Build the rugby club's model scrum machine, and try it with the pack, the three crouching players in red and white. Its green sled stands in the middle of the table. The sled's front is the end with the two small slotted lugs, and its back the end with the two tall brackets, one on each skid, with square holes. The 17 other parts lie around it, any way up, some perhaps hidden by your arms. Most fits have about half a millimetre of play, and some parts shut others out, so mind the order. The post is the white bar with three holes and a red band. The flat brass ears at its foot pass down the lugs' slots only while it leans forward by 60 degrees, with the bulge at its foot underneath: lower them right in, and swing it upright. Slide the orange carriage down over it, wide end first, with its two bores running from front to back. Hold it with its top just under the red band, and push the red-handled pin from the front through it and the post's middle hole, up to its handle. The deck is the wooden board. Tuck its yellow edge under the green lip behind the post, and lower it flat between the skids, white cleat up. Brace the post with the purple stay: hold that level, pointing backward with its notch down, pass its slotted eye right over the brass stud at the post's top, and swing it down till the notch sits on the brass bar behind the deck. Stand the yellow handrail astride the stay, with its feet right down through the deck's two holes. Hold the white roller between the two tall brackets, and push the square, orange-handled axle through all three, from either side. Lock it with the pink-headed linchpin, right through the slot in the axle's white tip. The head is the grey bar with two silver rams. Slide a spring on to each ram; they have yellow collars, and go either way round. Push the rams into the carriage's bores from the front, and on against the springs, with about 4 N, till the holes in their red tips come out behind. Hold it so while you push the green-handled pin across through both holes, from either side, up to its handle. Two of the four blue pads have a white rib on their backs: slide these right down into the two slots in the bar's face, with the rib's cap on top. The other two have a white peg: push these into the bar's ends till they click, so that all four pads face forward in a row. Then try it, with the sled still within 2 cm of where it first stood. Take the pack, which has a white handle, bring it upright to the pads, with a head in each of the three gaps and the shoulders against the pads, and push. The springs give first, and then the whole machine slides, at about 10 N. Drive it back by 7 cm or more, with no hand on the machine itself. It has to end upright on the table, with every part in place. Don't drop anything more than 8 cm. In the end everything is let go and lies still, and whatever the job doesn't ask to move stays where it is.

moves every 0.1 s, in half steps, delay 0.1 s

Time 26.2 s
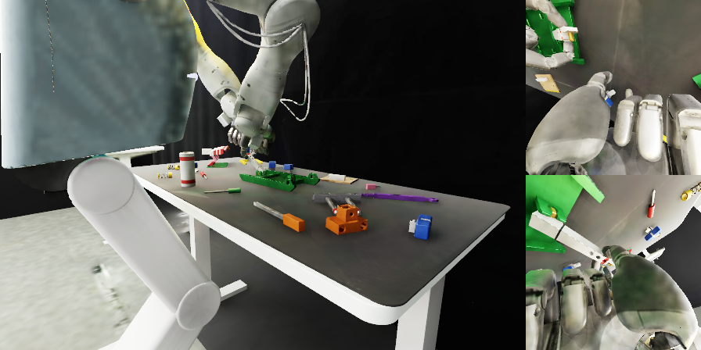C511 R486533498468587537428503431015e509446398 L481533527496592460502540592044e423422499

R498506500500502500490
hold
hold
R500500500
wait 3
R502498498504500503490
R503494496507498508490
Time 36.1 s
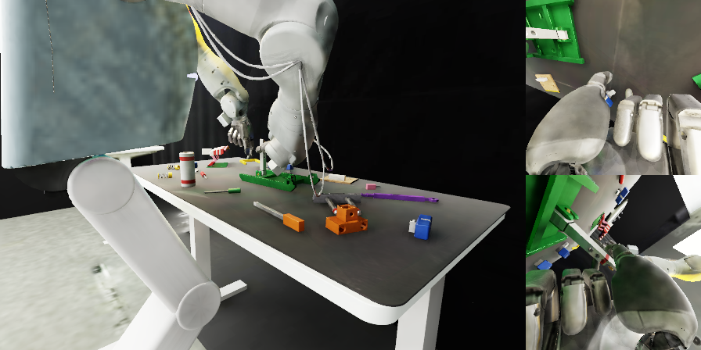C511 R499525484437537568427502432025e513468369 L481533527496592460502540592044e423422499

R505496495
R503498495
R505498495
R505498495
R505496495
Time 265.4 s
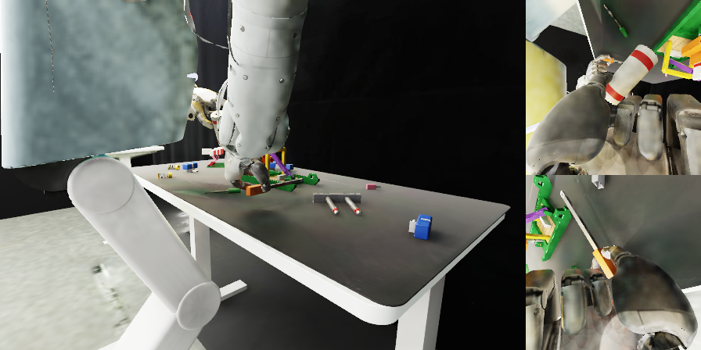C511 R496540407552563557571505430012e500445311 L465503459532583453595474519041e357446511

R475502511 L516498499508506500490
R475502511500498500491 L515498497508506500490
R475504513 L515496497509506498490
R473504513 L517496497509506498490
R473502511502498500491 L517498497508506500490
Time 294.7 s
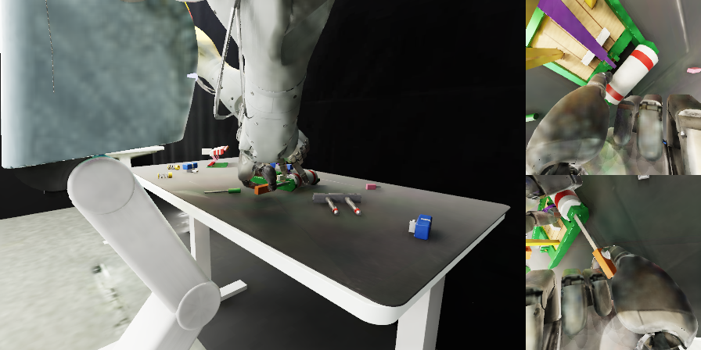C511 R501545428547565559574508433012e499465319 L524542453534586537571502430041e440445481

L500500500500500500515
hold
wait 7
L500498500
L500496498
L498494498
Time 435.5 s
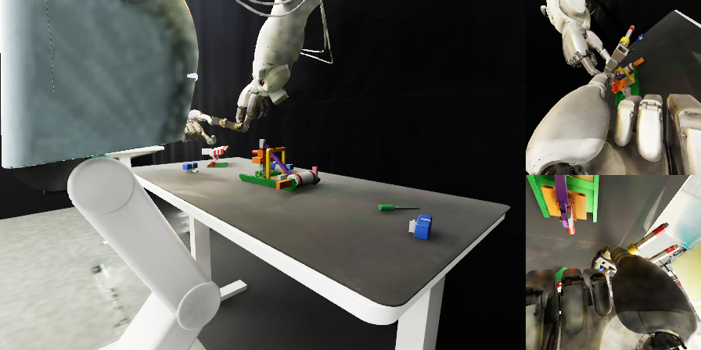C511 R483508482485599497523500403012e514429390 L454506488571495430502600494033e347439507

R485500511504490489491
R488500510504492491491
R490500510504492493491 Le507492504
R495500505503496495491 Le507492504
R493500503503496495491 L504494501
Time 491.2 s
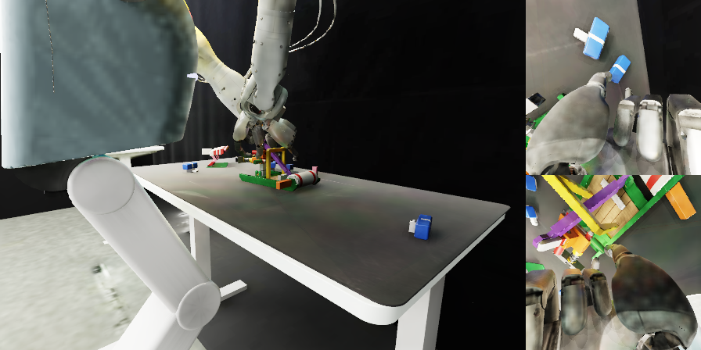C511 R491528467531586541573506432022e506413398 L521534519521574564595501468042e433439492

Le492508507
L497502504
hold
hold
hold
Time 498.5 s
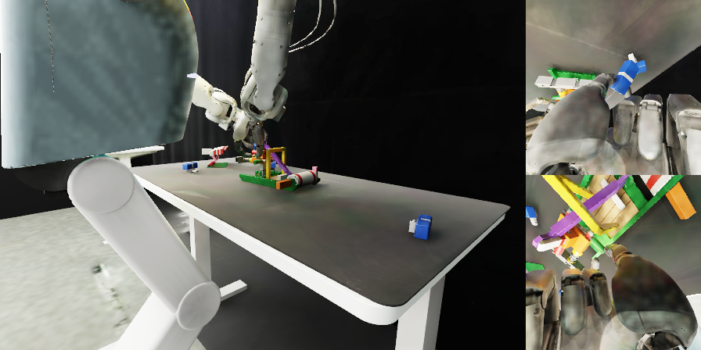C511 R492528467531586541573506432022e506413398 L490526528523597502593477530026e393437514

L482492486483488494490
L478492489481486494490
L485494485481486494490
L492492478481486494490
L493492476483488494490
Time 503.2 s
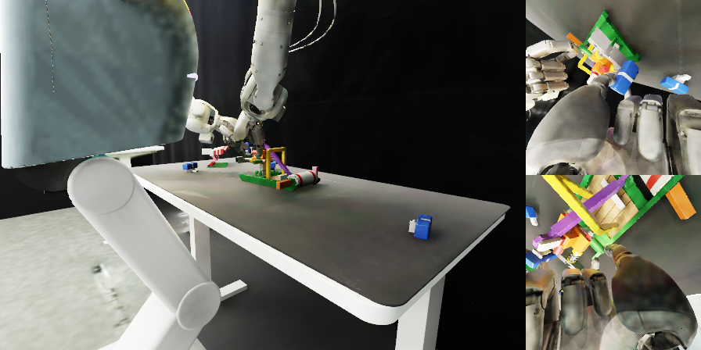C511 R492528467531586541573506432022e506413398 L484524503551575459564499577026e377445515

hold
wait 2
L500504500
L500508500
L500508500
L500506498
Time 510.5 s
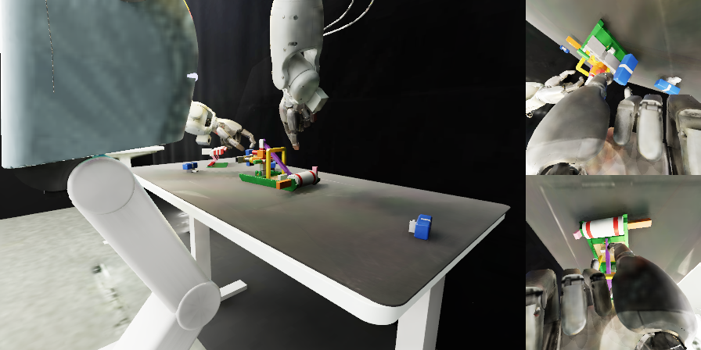C511 R527518453525596511480517403033e509404383 L481526505551575459564499577036e375445514

R587524434503566515500e512514482
R585526426503566515500e512514480
R582526419503568513500e512514480
R578526412501568513500e512514480
R573526405502568511500e510514480
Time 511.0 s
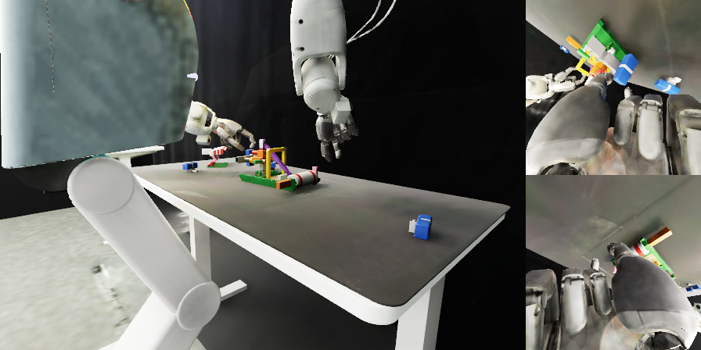C511 R552526431514599501420511440033e513408377 L481526505551575459564499577036e375445514

R566526401502566509500e510514480
R560524400502564509500e510514480
R552522398503564507500e508514481
R542522398503560507500e508512481
R535520401503556505500e508512481
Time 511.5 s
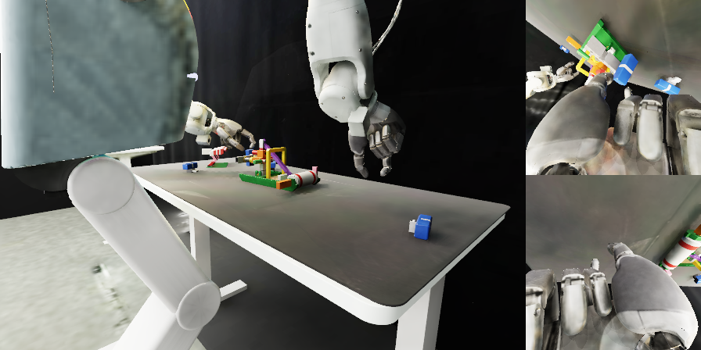C511 R568532403505600497400505498033e516412372 L481526505551575459564499577036e375445514

R528518406501554504500e508512483
R523516411502550502500e505510485
R517514418502544502500e505510487
R512510425500540502500e505508487
R507508436500536502500e502508488
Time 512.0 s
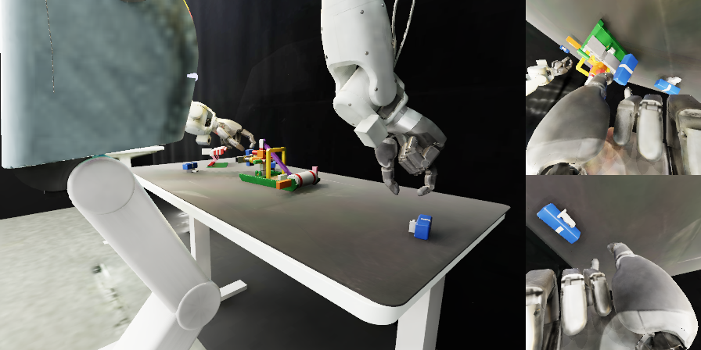C511 R573536380501600498409502542033e517415368 L481526505551576459564499577036e375445514

R505508448500530500500e502506490
R503508458500522500500e502506492
R500504469500516500500e501504494
R500502482500510500500e500502498
R502502492e500500500
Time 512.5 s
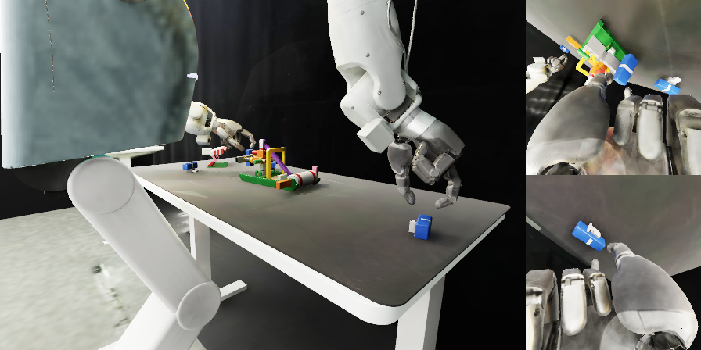C511 R574538370500600498419502558033e518416366 L481526505551576459564499577036e375445514

hold
hold
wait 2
R498508500502498500500
R498516500
R500516500
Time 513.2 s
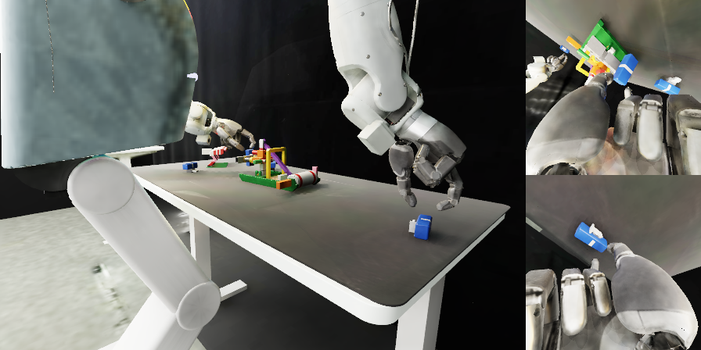C511 R574539370500600498419501558033e518417367 L481526505551576459564499577036e375445514

R500514502e501512525
R500514500502498500500e500510529
R502512500
R500510500
R500508502
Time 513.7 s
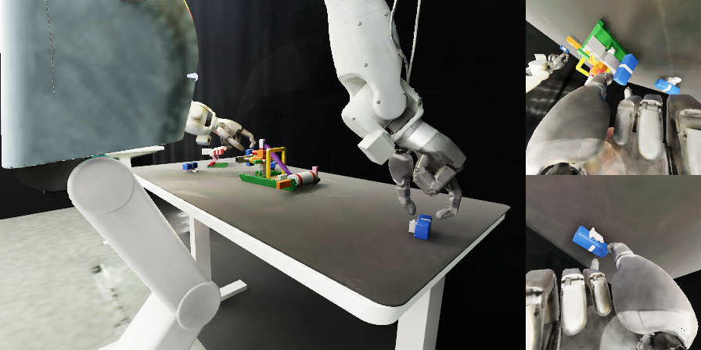C511 R574543370500600499418500557033e518420370 L481526505551576459564499577036e375445514

R500508500
R500508500
R500508500e499508516
R500508500e498508518
R502508500
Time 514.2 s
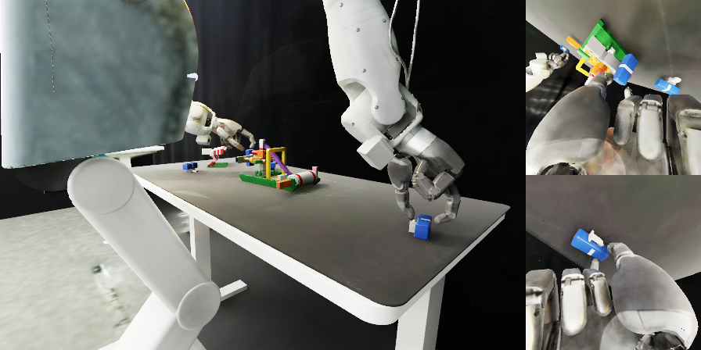C511 R574545370500600499418500557033e519422371 L481526505551576459564499577036e375445514

R500508500
R500506502
R500506500
R500508500
R500508500
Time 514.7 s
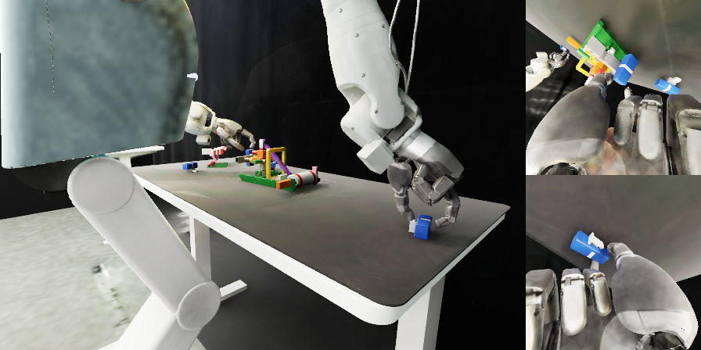C511 R574547370500600499418500557033e519424372 L481526505551576459564499577036e375445514

R500508500
R500506500
Re498502512
Re498500512
hold
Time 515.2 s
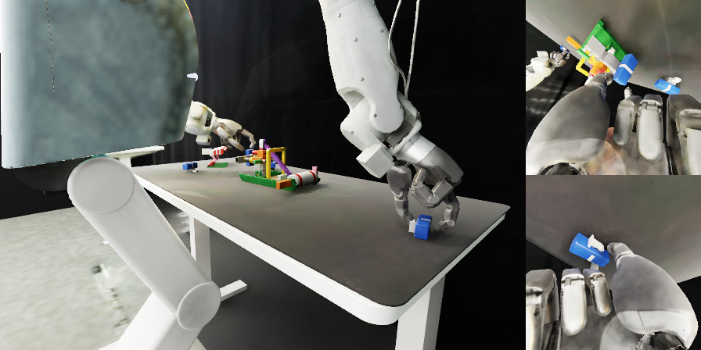C511 R574548370500600499418500557033e519425373 L481526505551576459564499577036e375445514

hold
hold
R500500500500500502466
R500500500500500502466
R500500500500500500484
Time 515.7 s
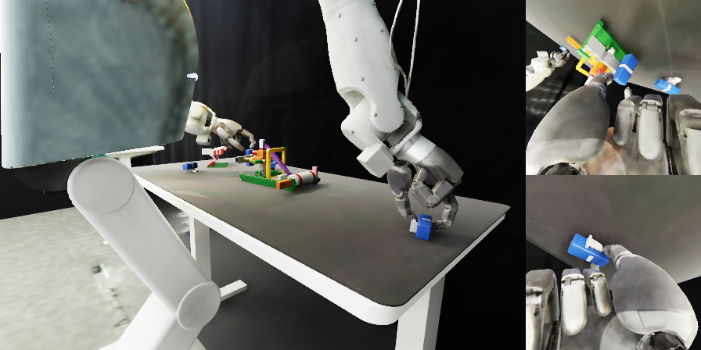C511 R574548370499600499418500557020e519425374 L481526505551576459564499577036e375445514

R500500500500500500484
R502500500500500500484
hold
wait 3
R498478502 L492482507500500500539
R497456504 L485462513500500500539
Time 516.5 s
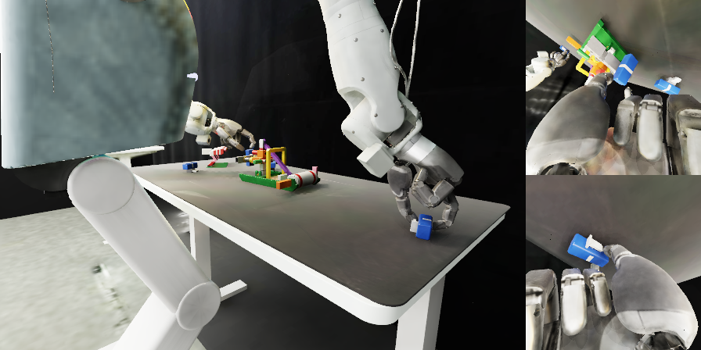C511 R574547370499600499418500557020e519424374 L481525505551576458564499577046e375445514

R496462509 L487470512498500500518
R493474515502502502490 L492484507494498501500
R491478514 L495490503492498500500
R491478514 L495490503492498500500
R491478514502502502490 L495490503492498500500
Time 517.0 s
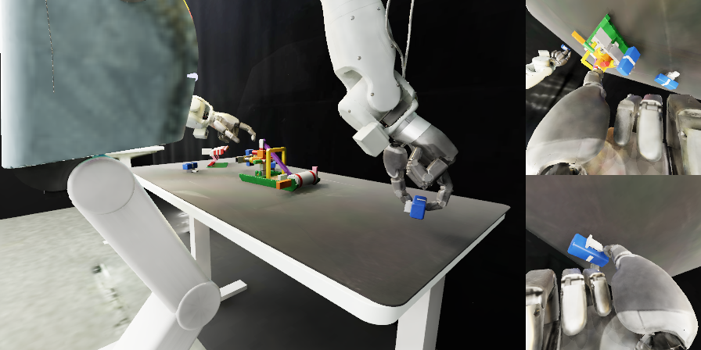C511 R572539373498600500419498558020e517416374 L478520507551574456563503577074e370442514

R490478516 L495488503492498500500
R491480514502502502490e490480516 L495490503492498500500
R488484516505504505490e491482514 L495490503492498500500
R488486520507504508490 L496492501489498502500
R486486519507504508490 L498492502487498501500
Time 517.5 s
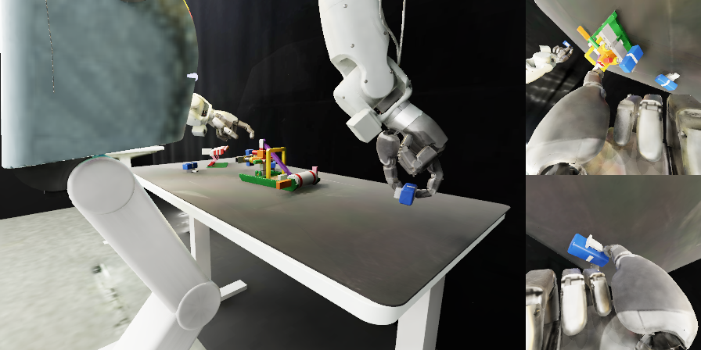C511 R568534377494600504421493560019e514410376 L477517507551570450562511578074e367442514

R486486519507506508490 L498492502488498500500
R486486519507506508490 L495492503488498500500
R486486518507506508490 L495494503489498502500
R484490517507506508490 L498494502489496502500
R484494519506506509490e494490511 L498492502487496501500
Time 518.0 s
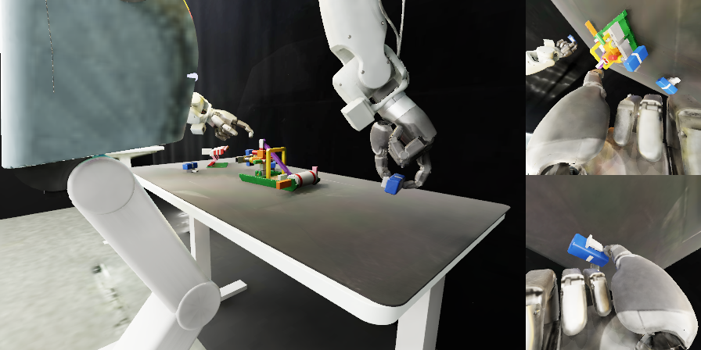C511 R565531382487599510424484563019e513407375 L476515508551565444560519578074e366441514

R481494521506506509490e493492515 L496492501487498501500
R483492521507504508490 L495492503487498501500
R481492521507506508490 L497492504487498501500
R484494517505506507490 L498492502490498500500
R484496517505504507490 L498492502490496500500
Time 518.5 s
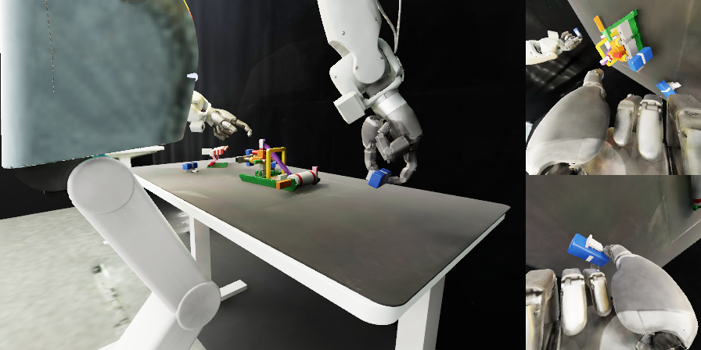C511 R560529387480597516430475566019e512404376 L475513508552559438558528576074e364441513

R482496519506506509490 L495492503489496502500
R479496520508506510490e494494511 L496492501487498501500
R481496521508506510490e493494515 L496492501487498501500
R482496519506504509490 L495492503487498501500
R485496515505504507490 L497494504490498500500
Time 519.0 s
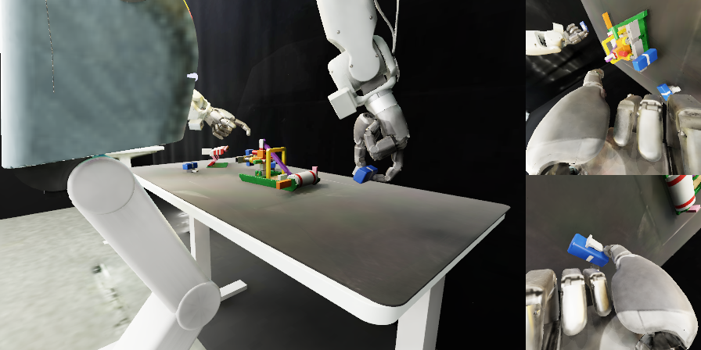C511 R554528393472593524436463568019e511403376 L474510508553552433556539573074e363441513

R484496517505506507490 L498492502490498500500
R482498519506506509490 L496492501487496501500
R480498518506506509490 L495492503487496501500
R480496518506506509490e495496513 L495492503487498501500
R479496520508504510490e495496515 L497492504487498501500
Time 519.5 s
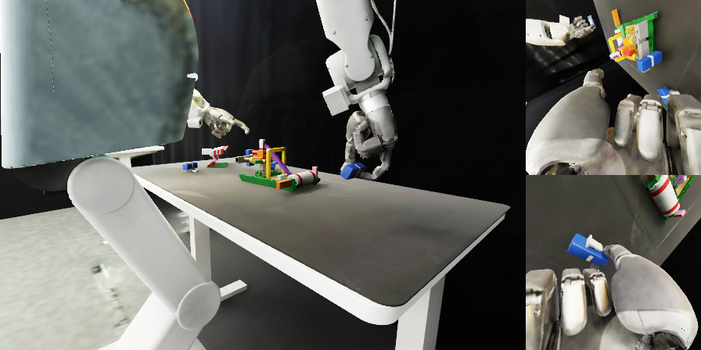C511 R549527397466589531444455569019e511402375 L473508509554545429554547570074e361441513

R487498516505502507490 L498494502492498500500
R485500513505504507490 L498494502492498500500
R480500518507506508490 L496492501487496501500
R480498518506506509490 L496492501485496501500
R480498518506506509490e498500510 L496492501487498501500
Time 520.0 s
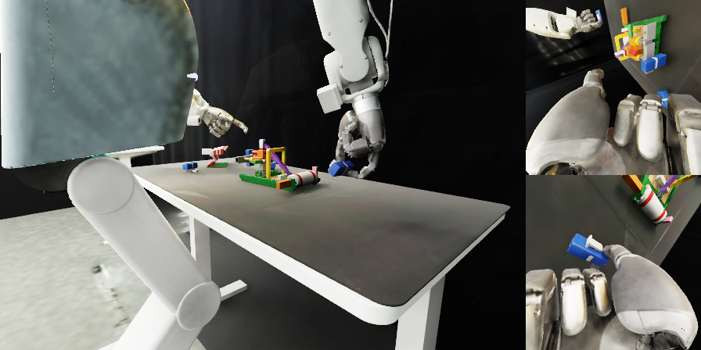C511 R544527402461584537450447568019e510402377 L472506509555537426552555566074e361440512

R479498520508506510490e495500513 L495492503487498501500
R485498515505504507490 L497494504490498500500
R487500514505504507490 L498494502490498500500
R482500517506504509490 L496492501487496501500
R480500518506506511490 L495492503487496501500
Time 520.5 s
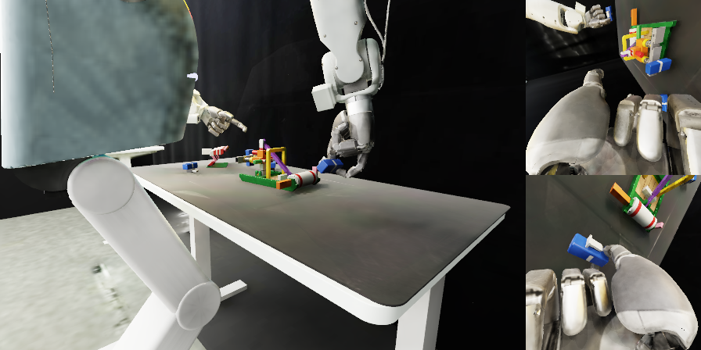C511 R539527407456578544458439567019e510402378 L471504510557530423550562561074e360440512

R480498518506506509490 L496492501487498501500
R480498518506506509490e498500512 L496492501487498501500
R485500513505504507490e496500518 L498494502492498500500
R485500513505502507490 L497494504492498500500
R480500516506504509490 L495494503487498501500
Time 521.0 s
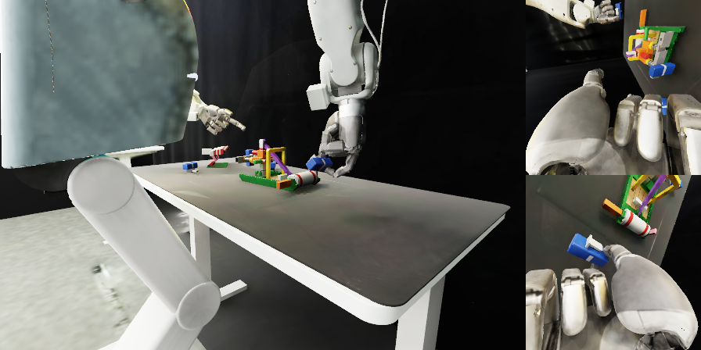C511 R534527411452572550467432566019e510403379 L470502510558522422548568555074e359440512

R480500518508506510490 L496492501487496503500
R480500518508506510490 L496492501487496501500
R480500518506506511490e500504510 L496492501485498501500
R485500513505504507490e496502518 L498494502490498500500
R485500511505504507490 L498494502492498500500
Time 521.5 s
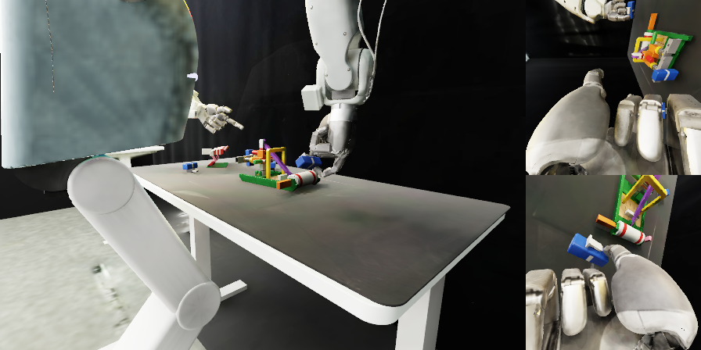C511 R530526415449565556476426563019e511404378 L469500510559515421546574548074e358440512

R482500517506506509490 L496492501489498502500
R480500518506506509490 L496492501487496501500
R480500518506504511490 L498490502485496501500
R478500518506504511490 L496492501485498501500
R485500511505504507490e498502512 L498496502492498500500
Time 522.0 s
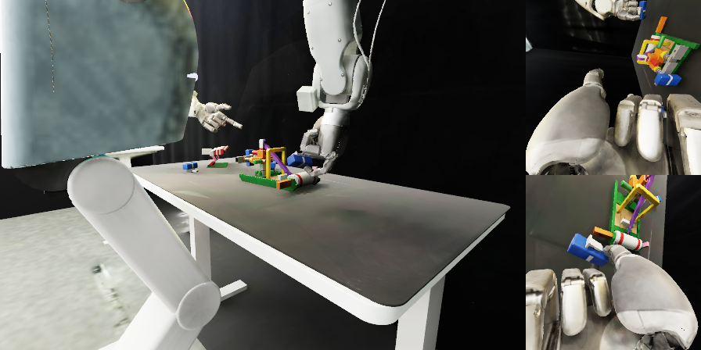C511 R525526420446557562485421560019e511405379 L468497510561506421544580541074e357440511

R487500512505504507490e497502514 L498494500491498502500
R482500519506506509490 L498492500487498501500
R479498520506506509490 L498490502487498501500
R480498518506506509490 L496492501487496501500
R480500518508506512490 L496490499487496501500
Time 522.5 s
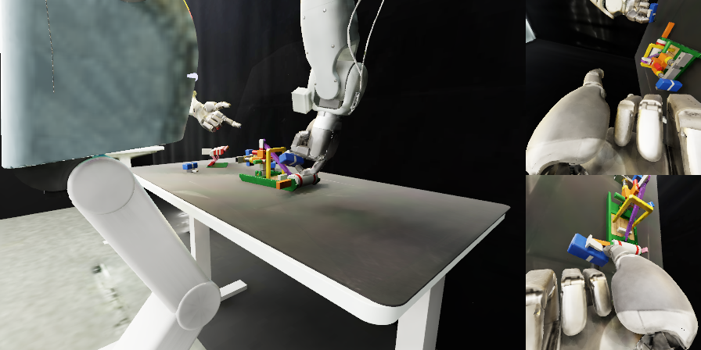C511 R520526425445548568496417555019e512407380 L467495510563498423542585532074e356440511

R487500512505502507490 L498494500492498500500
R487500512505504507490e498504512 L503496495
R482498517506506509490e500506512 L508496489
R482498519506506509490 L511494488
R481498521506506509490 L511494486498500502500
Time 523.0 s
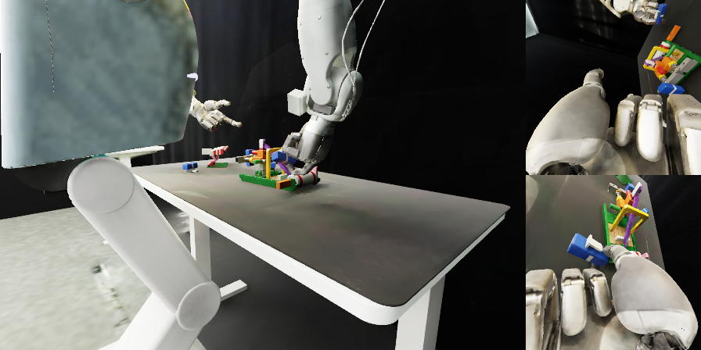C511 R515526429445540573505414551019e513409380 L468494509564495423542586530074e356440511

R479500520506506511490 L509494486
R487500512505502507490 L506496493
R489498512505502507490
R484496519506506509490
R481498521506506511490
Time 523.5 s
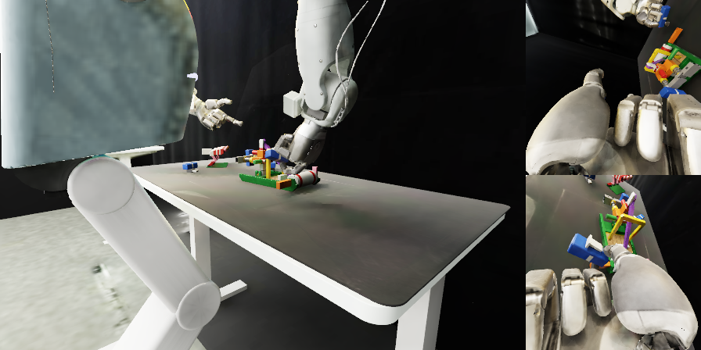C511 R511526433445532577514412546019e514411380 L469493507564495423542586529074e356440511

R481498521506506511490e500510510
R481496521508506510490e500508510
R489498512505504505490
R489498512503504507490
R486498518506506509490
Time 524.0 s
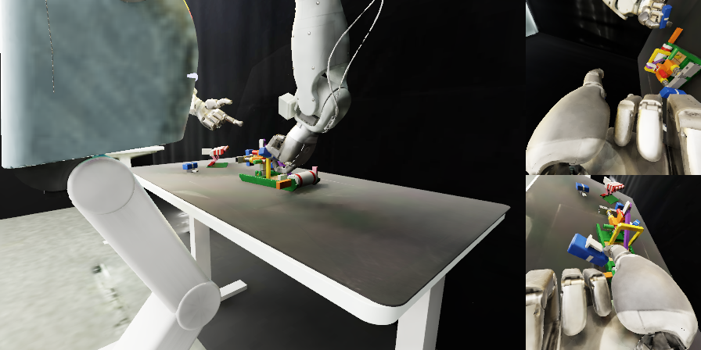C511 R507525438446523581523412541019e514414381 L469493507564495423541586529074e356440511

R483496521508506510490
R483496523506506511490
R483496523506506511490
R489498512505504507490
R491496512505504505490
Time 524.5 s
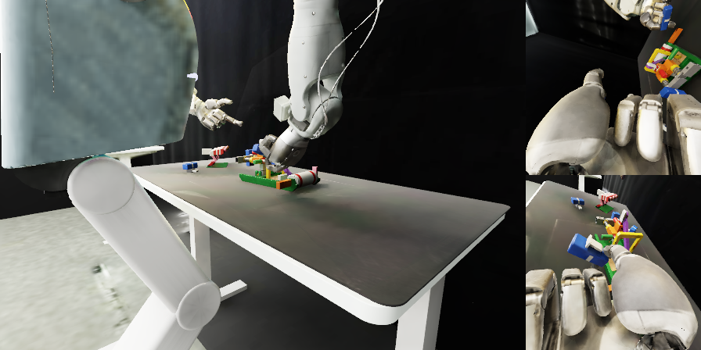C511 R503524443449513585534412534019e515418381 L469493507564495423541586529074e356440511

R488494520506506509490
R485494521506506511490
R485494521506506511490e500512508
R485494521506506509490e500512508
R485494523506506509490
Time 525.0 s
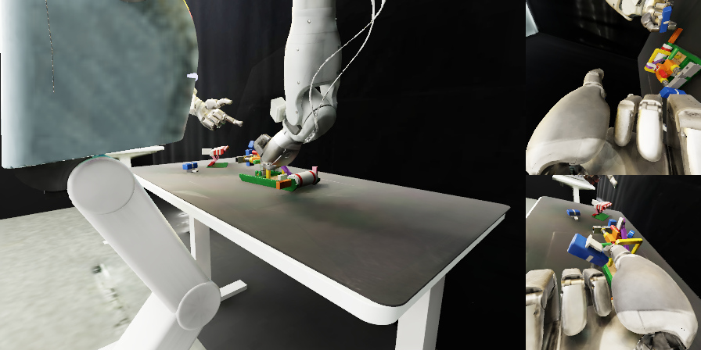C511 R499522448453505588543414528019e516420381 L469493507564495423541586529074e356440511

R487492524508506512490
R489492524508506512490
R489492522506508511490
R487492522506508509490
R489490522506506509490
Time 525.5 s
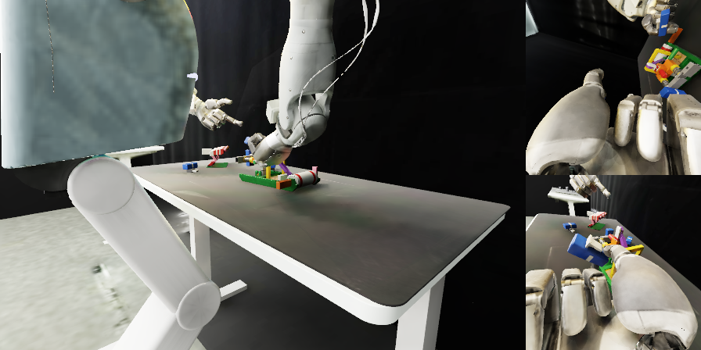C511 R496520455459494591554418518019e517424381 L469493507564495423541586529074e356440511

R493490525506506511490
R493490525506506511490
R491490523506506511490
R491488523506506511490
R495488523506508509490
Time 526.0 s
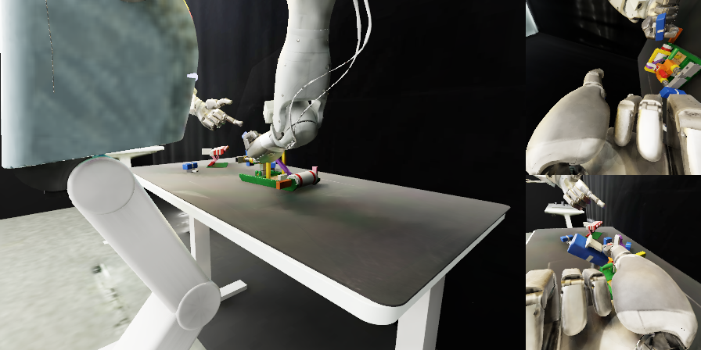C511 R494518461465486593562423511019e517428381 L469493507564495423541586529074e356440511

R497486524508508510490
R499486524508508512490
R497486524506506511490
R497486522506506509490
R499486522506508509490e504518489
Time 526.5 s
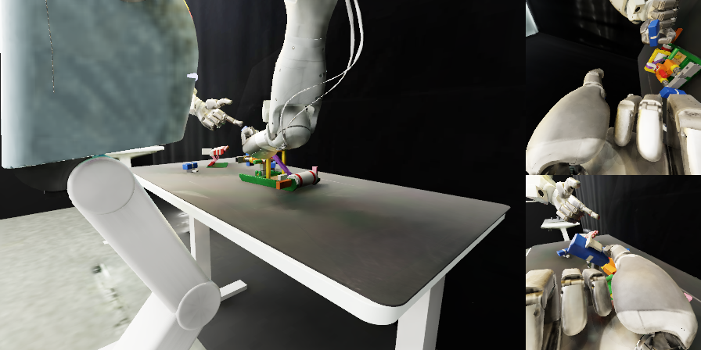C511 R493514468474476594571429501019e518432381 L469493507564495423541586529074e356440511

R499486522506508511490e504520489
R499488522506508511490
R499486524506506511490
R499486522506506511490
R497486522504506509490
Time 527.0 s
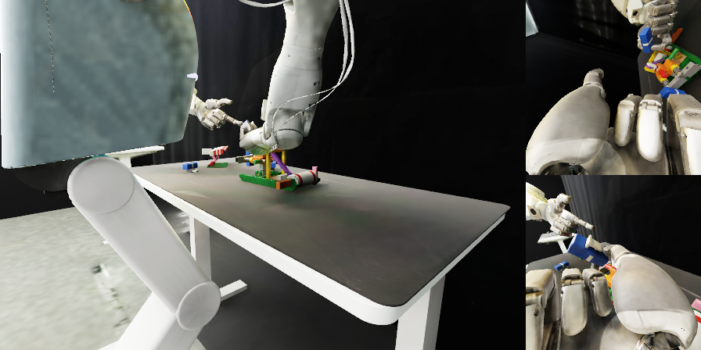C511 R493510475484469594578437492019e518436380 L469493507564495423541586529074e356440511

R497486522504508509490
R497486524506508511490e502524490
R497486524506508511490e502526490
R499488522506508509490
R497488524506508509490
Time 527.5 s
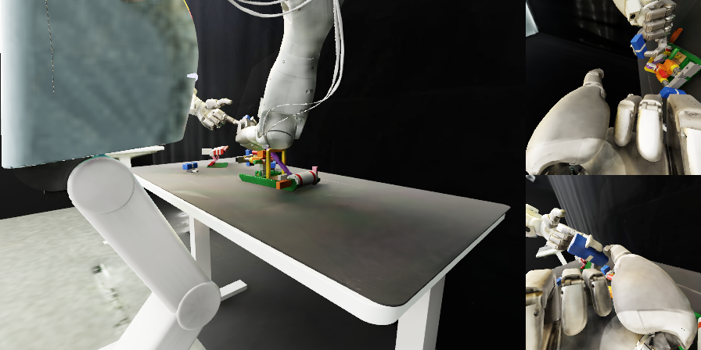C511 R492506481494463593582446484019e518441380 L469493507564495423541586529074e356440511

R495486523504508511490
R495486523504508511490
R495488523506508511490e498526500
R495488523506506511490e496528497
R493490523504508509490
